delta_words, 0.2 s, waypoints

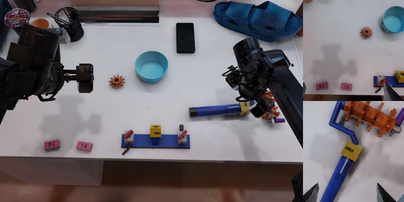R 261 715 374, 19 96 20, 52 8 -85, 67. L -216 535 339, 1 84 55, 100 -1 0, 87. Camera 843, -2 89 46, 100 3 0

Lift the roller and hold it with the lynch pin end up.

R right 11 down 30 away 7 tipnear 2 cw 10 tipleft 2 close 4 L right 0 tipaway 0
